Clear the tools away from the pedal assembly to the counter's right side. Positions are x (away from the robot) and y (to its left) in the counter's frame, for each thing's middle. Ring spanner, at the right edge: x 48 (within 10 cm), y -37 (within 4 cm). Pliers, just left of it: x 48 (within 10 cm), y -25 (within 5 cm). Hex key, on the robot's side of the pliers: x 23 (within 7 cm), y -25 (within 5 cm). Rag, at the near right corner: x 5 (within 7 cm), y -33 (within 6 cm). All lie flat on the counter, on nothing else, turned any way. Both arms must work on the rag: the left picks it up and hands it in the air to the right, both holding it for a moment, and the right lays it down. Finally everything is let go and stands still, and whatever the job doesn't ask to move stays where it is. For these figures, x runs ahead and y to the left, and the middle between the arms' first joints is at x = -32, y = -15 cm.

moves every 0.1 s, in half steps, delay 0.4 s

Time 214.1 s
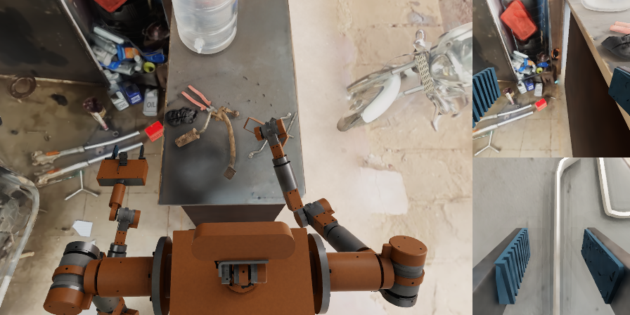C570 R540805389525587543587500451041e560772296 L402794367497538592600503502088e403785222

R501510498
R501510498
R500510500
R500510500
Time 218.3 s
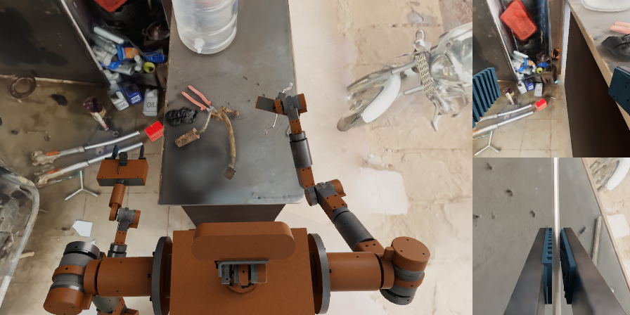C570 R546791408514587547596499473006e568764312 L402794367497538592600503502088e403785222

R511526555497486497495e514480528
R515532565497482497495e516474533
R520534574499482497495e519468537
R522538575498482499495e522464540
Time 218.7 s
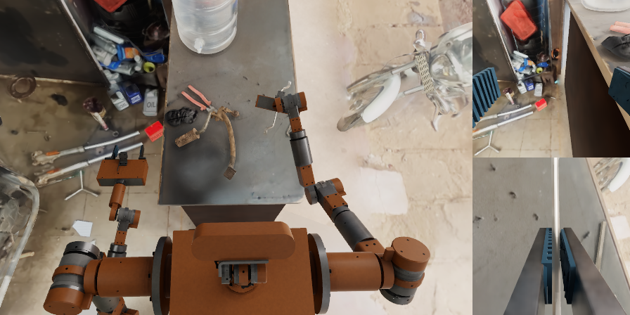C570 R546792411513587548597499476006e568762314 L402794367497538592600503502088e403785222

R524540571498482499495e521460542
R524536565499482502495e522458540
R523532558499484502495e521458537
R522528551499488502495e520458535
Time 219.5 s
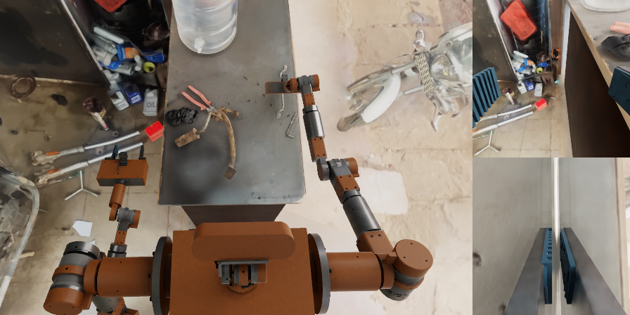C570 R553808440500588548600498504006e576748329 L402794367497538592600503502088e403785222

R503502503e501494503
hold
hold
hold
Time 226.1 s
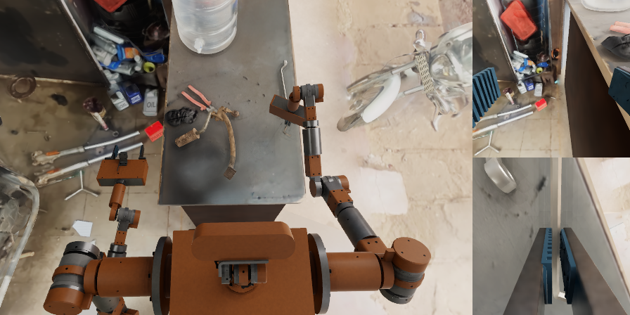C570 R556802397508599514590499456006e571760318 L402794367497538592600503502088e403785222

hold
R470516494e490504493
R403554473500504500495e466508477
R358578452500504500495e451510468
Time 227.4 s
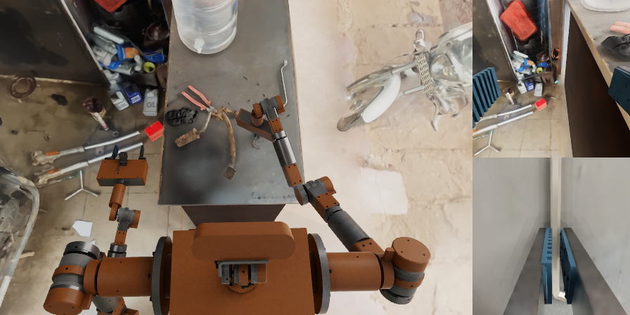C570 R526812388508599515589500454006e559760312 L402794367497538592600503502088e403785222

R500500500500500500510
hold
hold
hold
hold
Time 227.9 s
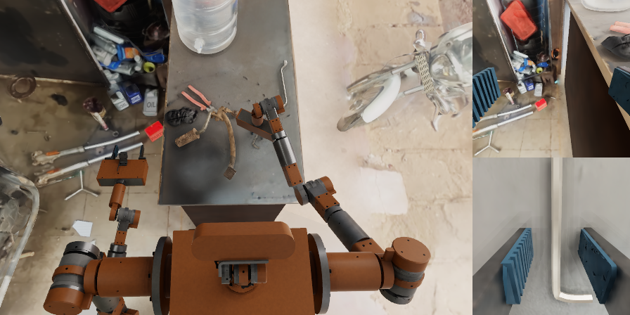C570 R526812388508598515589500454036e559760312 L402794367497538592600503502088e403785222

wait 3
R502476494500498500514
R505452489500496500514
R510440472505484498506
R515436454510472498500
R516444448510472498500
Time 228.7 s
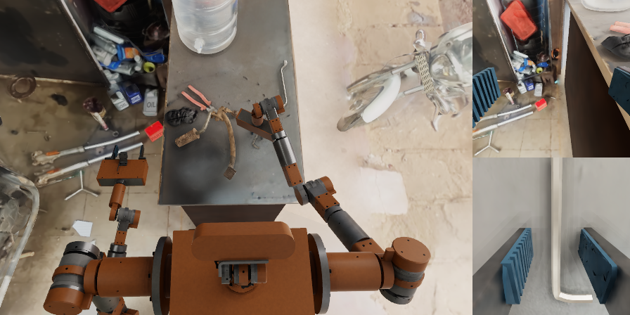C570 R526811387508599515589500454040e559760312 L402794367497538592600503502088e403785222

R518450447508476497500
R510472472504488500500
R502494496
hold
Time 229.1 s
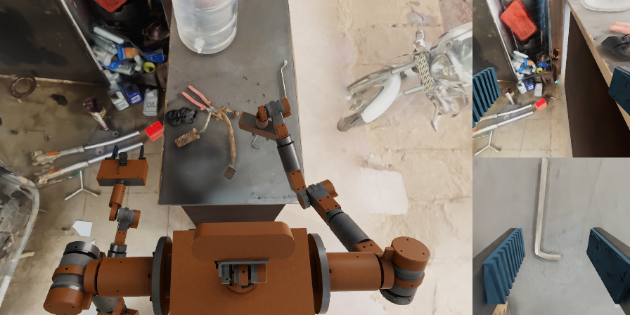C570 R529798380507598520594500467050e562764309 L402794367497538592600503502088e403785222

hold
hold
R500500500500498500500e503502499
R501500503502492501500e506502501
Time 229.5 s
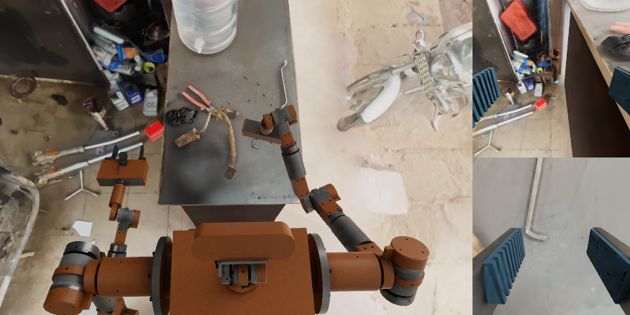C570 R531793375506597523597501475050e564767307 L402794367497538592600503502088e403785222

R501498503502486501500e511504500
R502496505502478501500e516504503
R501496507503472503500e522504505
R504494506503466503500e528506506
R504492506504460502500e531506505
R503488508507458503500e533506505
R504486506510454502500e538508503
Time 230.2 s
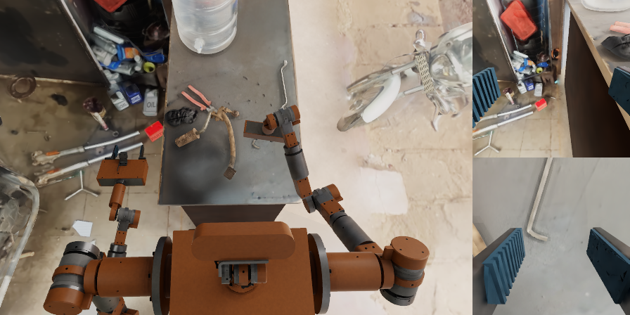C570 R530792376501597525599502488050e567767307 L402794367497538592600503502088e403785222

R505484504511450500500e541506505
R504482502513446501500e544506504
R506478501514444502500e547506503
R506476496517444501500e548506501
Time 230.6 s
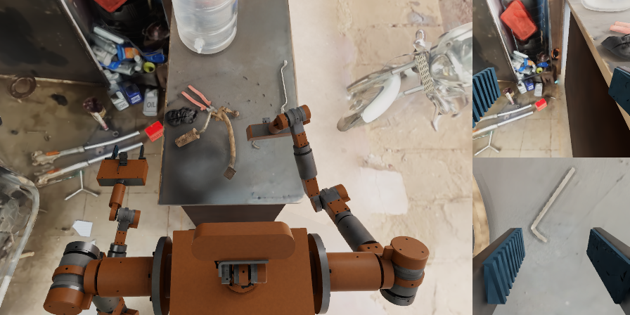C570 R530790377490596528598504520050e574769308 L402794367497538592600503502088e403785222

R507476494520444500500e548506499
R507474490522444499500e548504499
R507472488522446499500e546504498
R506474485523446497500e546502498
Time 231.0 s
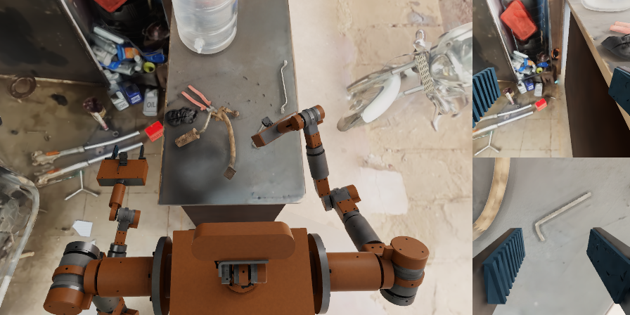C570 R530785377476592530580501560050e583770309 L402794367497538592600503502088e403785222

R505474483525448498500e545502497
R507472479525452498500e543500497
R508474477523454497500e540500498
R507476479523458497500e536498498
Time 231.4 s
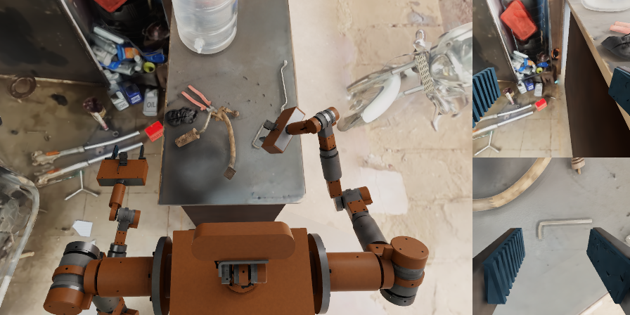C570 R531779374462587532547488588050e593771309 L402794367497538592600503502088e403785222

R506480481520462498500e534498497
R504482480519466497500e529498497
R506484481516474498500e525498498
R504488485513478499500e521498496
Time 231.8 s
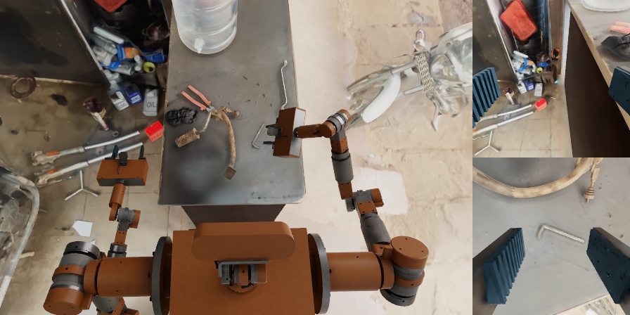C570 R532773369451582531511471595050e602771308 L402794367497538592600503502088e403785222

R502492490510484498500e513498499
R502496494505492498500e506498501
Re503500499
hold
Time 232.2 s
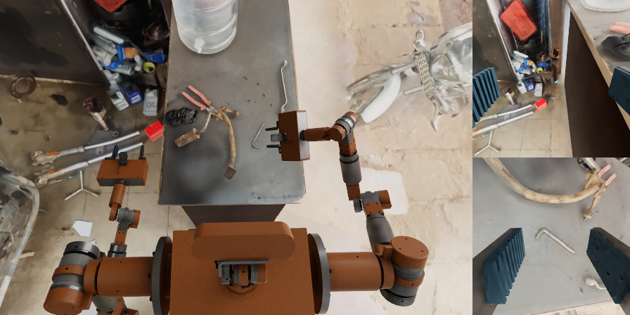C570 R532769365445578529489458590050e608771307 L402794367497538592600503502088e403785222

hold
hold
hold
L512486514497508503482
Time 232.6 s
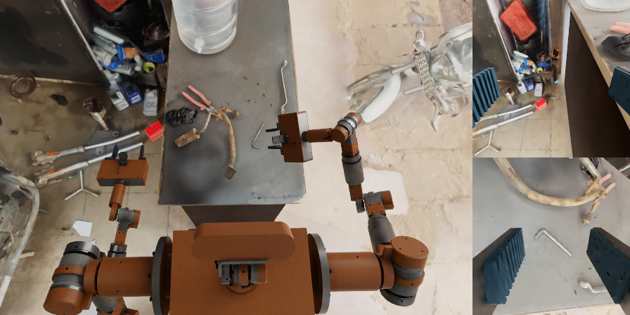C570 R533769364444578529484455588050e610771307 L402794367497538592600503502088e402785223

L525472528491518507482
L530460537489526510491
L531458539486530512500
L529458539486532512500
L527458538488532512500
L526458540486530513500
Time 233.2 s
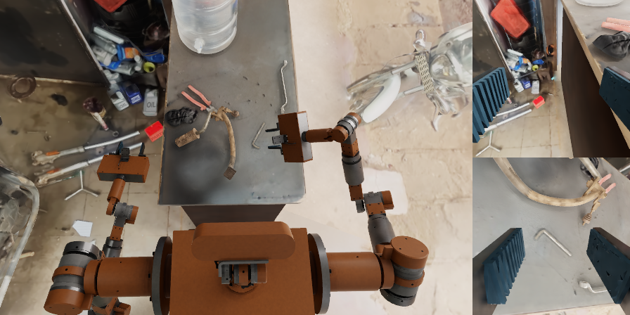C570 R533769364444578529483455588050e610771307 L406791370504544590600505493072e393785230

L528456541486530513500
L529452543488530512500
L531452544489528510500
L516468529495514507500
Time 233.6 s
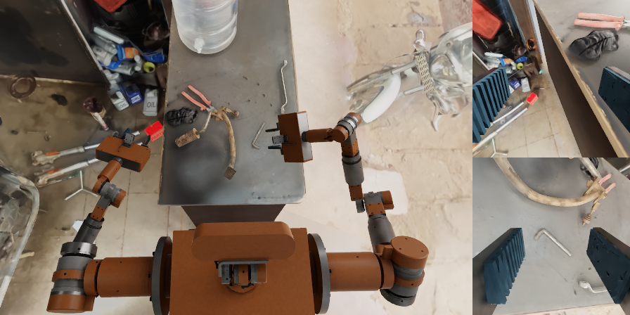C570 R533769364444578529483455588050e610771307 L413784377521555581594511468071e369778254

L500486511
hold
hold
hold
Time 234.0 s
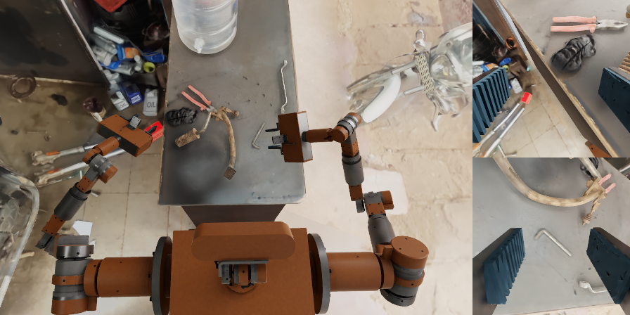C570 R533769364444578529483455588050e610771307 L420775385532565569585514448071e357766277

L500506504499502502500e503500503
L499520517495504507500e510500517
L500538530491508511500e520500535
L503550543487514514500e530498552
L507558549482520516500e539492567
L516556553479524517500e544486580
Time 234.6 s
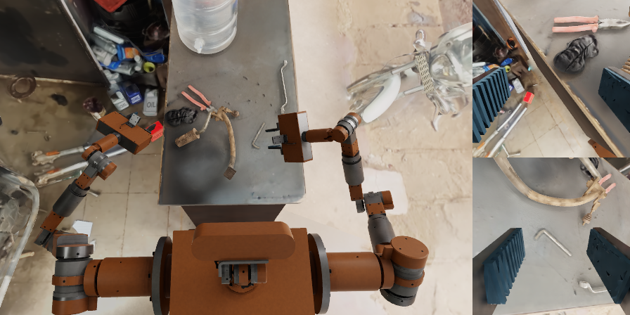C570 R533769364444578529483455588050e610771307 L419775386532565569584515447071e356765280

L526548550480528515500e550478587
L535538546479534513500e552470588
L540526539479536508500e553462588
L547510533482538505500e553456584
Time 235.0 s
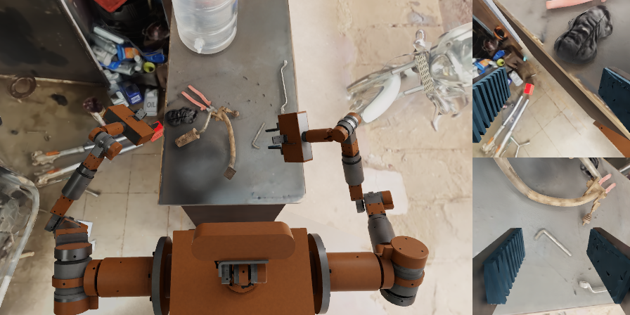C570 R533769364444578529483455588050e610771307 L420788396530578555574517435071e363763292

L548500525483536504500e550452576
L545490517487532501500e546454565
L541484511490528498500e539460552
L532486507493522497500e529466539
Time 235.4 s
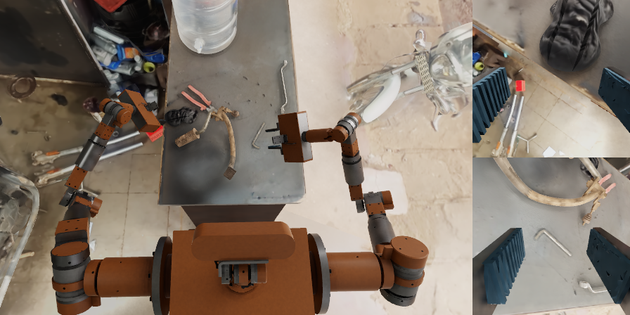C570 R533769364444578529483455588050e610771307 L427797404534588533552511415071e374757310

L518488503496512498500e516478522
L506494502e506492507
hold
hold
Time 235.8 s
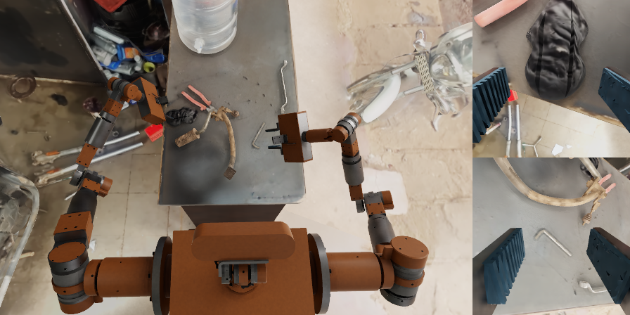C570 R533769364444578529483455588050e610771307 L436796407539591516533502406071e383748323

hold
hold
L501528503e506510496
L502582505500496500500e515526485
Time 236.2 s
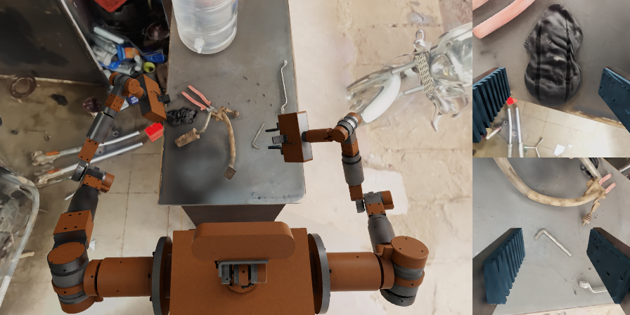C570 R533769364444578529483455588050e610771307 L438795407541591512528501404071e385746325

L502592501500494500500e514530482
L502546494e507516490
L502510496
hold
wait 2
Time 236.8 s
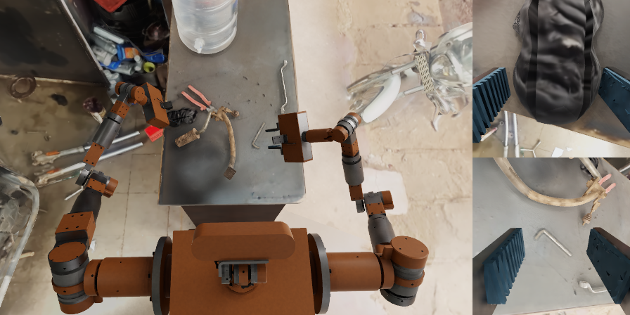C570 R533769364444578529483455588050e610771307 L438809407540591512530500405071e387750323

L500500500500500500460
L498500499500500500460
L500500500500500500460
L500500500500500500460
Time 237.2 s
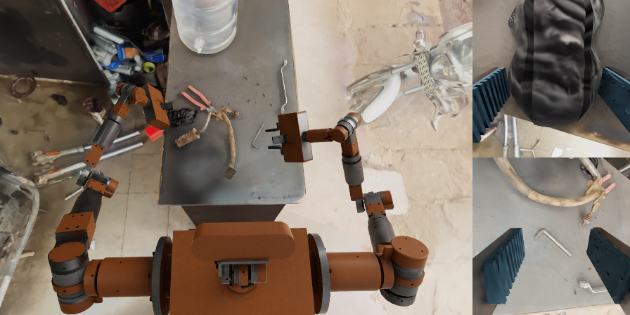C570 R533769364444578529483455588050e610771307 L438810407540591512530500405071e387750323

L500500500500500500460
L500500500500500500460
L500500500500500500460
hold
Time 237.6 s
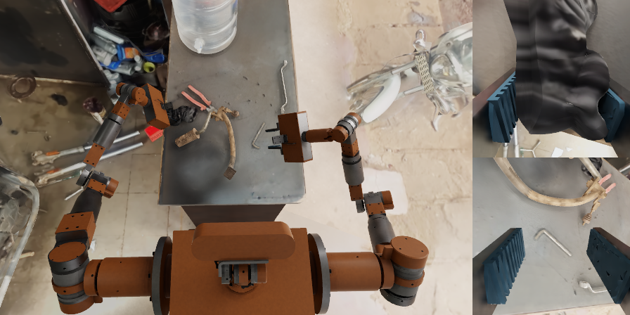C570 R533769364444578529483455588050e610771307 L438809407540591512530500405043e387750323

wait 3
L503470499
L505442498
L522422490500502500490
L539410480500504500490
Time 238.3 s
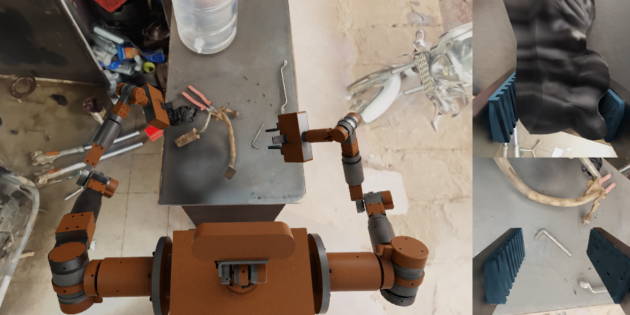C570 R533769364444578529483455588050e610771307 L438809407540591512530500405043e387750323

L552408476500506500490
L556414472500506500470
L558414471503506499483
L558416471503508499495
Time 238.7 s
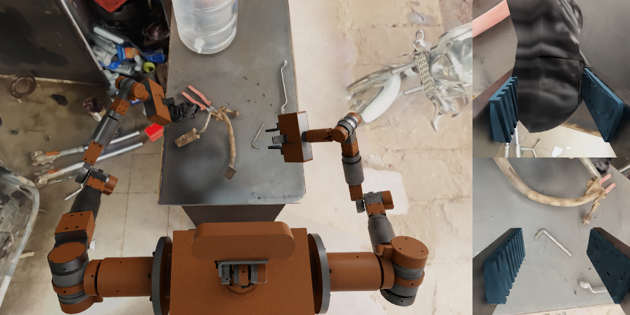C570 R533769364444578529483455588050e610771307 L442796405541591512529500404036e387748325

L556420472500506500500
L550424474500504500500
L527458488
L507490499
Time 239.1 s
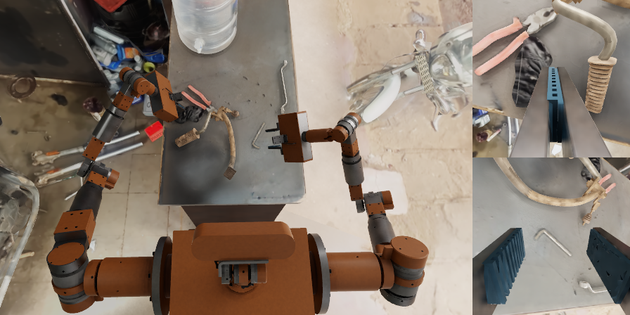C570 R533769364444578529483455588050e610771307 L454777399541591510524500403000e390743329

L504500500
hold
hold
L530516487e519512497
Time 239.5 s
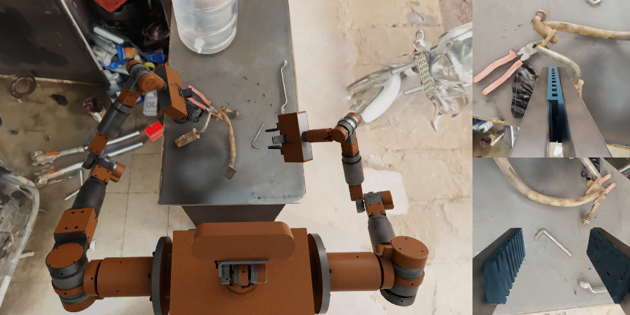C570 R533769364444578529483455588050e610771307 L463764394542590510521501402000e395739333

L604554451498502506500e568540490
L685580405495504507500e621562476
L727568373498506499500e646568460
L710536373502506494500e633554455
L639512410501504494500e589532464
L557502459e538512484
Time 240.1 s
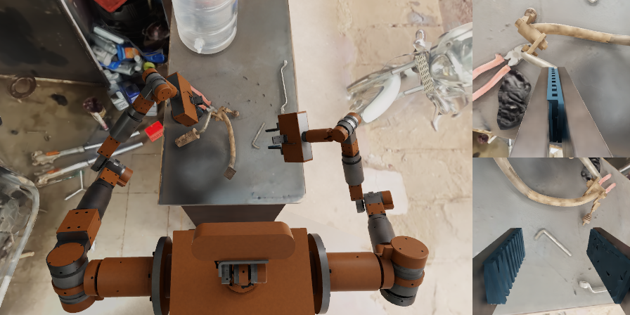C570 R533769364444578529483455588050e610771307 L477773388538592508522500402000e404744331

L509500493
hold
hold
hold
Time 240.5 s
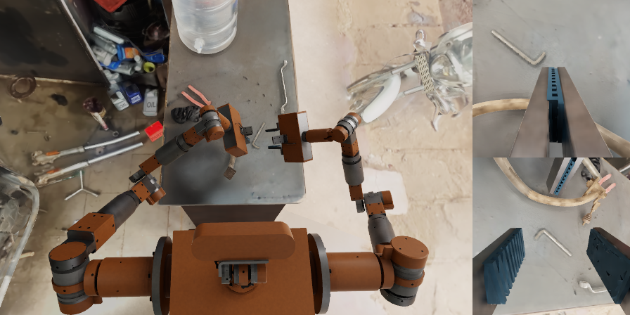C570 R533769364444578529483455588050e610771307 L514779366542590508518500402000e428754324

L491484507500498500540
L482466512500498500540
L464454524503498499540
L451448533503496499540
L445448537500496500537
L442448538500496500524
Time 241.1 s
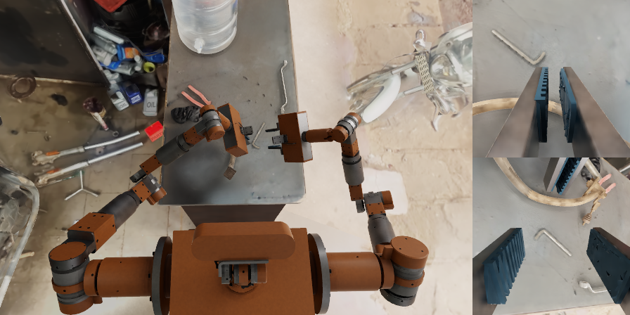C570 R533769364444578529483455588050e610771307 L514779366541591507519499402008e428754324

L445452537500496500512
L451456533
L474476519
L493494506
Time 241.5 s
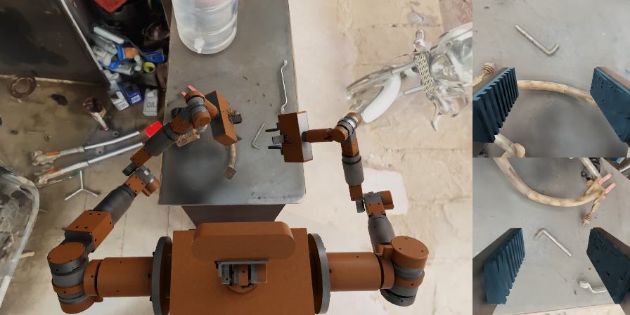C570 R533769364444578529483455588050e610771307 L502767373542591509522500402063e423748329

hold
hold
L494508508e494502499
L471530531e479504498
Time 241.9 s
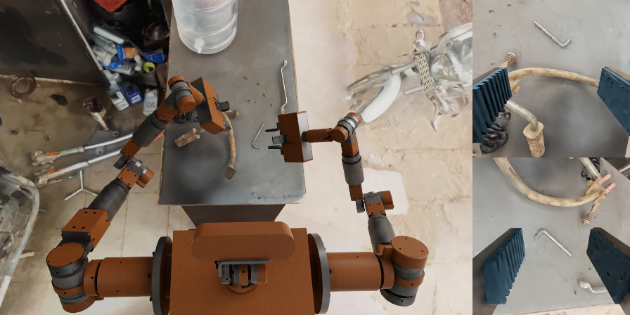C570 R533769364444578529483455588050e610771307 L494759379542590510523500403069e418743333

L442554558497502501500e460506496
L410576577e443504495
L386586584e433506493
L367592582e430506490
L359590574500496500500e433502489
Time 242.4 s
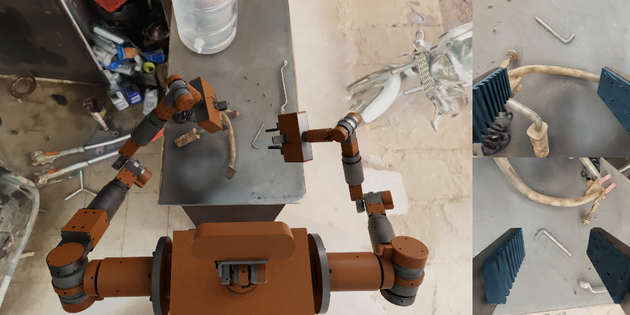C570 R533769364444578529483455588050e610771307 L490764383541591509521500402069e414743332

L367580560e439500489
L390562542502496501500e452498490
L429536524e471500492
L473512508e490500498
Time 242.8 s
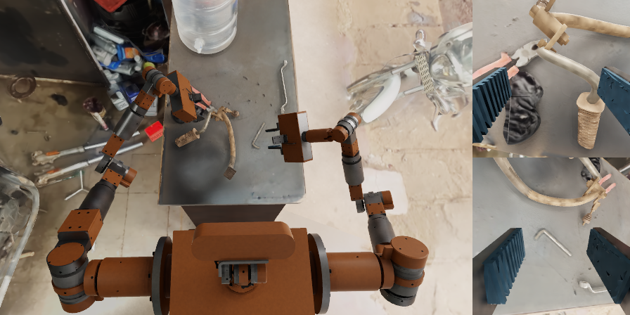C570 R533769364444578529483455588050e610771307 L465782401541591508521500402069e401744331

hold
hold
hold
hold
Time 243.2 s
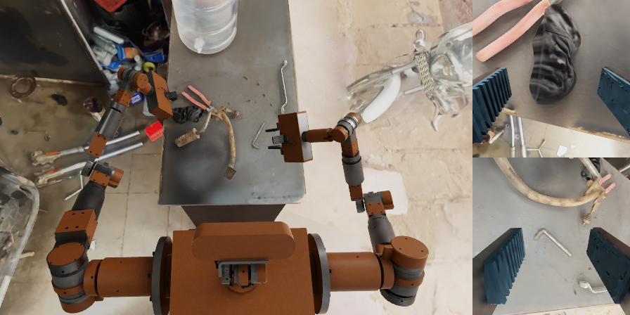C570 R533769364444578529483455588050e610771307 L445793409541591511524501403069e392744329

L519500502494502499460
L540498504490504498460
L550496504488508497471
L550496504484510497483
L548498505484508497494
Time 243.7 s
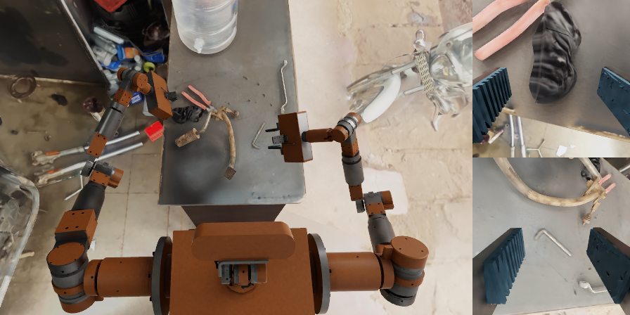C570 R533769364444578529483455588050e610771307 L445794409541591509524499403064e393743330

L548500505486508496500
L538514503490506498500
L525526502494504499500
L513526501
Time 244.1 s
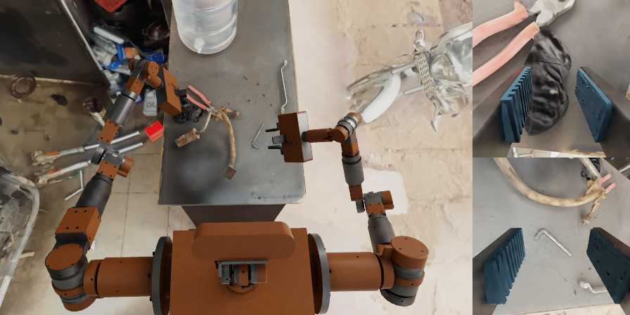C570 R533769364444578529483455588050e610771307 L455794410543590497518488402033e403734336

L503522499
L499514491
L497508481
L494510478
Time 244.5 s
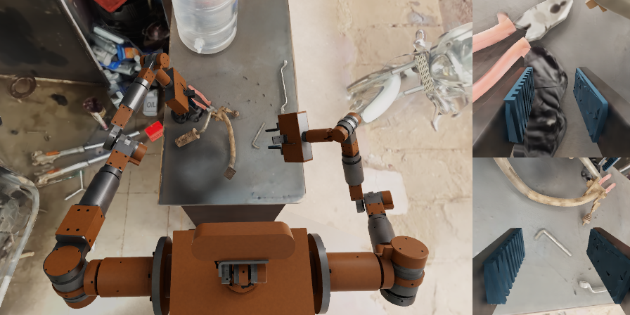C570 R533769364444578529483455588050e610771307 L461799410544589489514481403031e415724342

L496508479
L496506479
L496506479
L496506479
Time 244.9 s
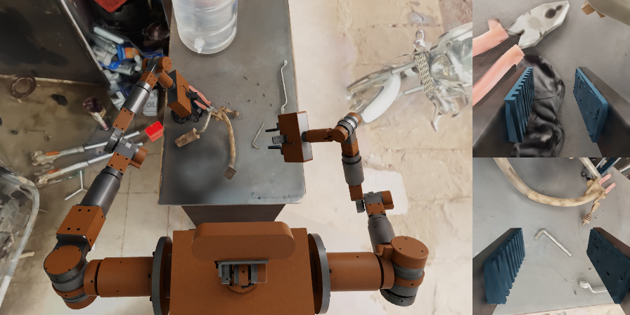C570 R533769364444578529483455588050e610771307 L464801408545589489513481403031e414728340

L497506481
L497506488
L498506490
L499506491
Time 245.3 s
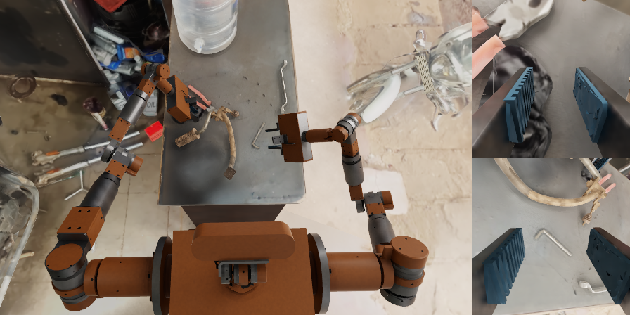C570 R533769364444578529483455588050e610771307 L463802404545589489513481403031e409736337

L499508491
L499506493
L500504496
L500506496
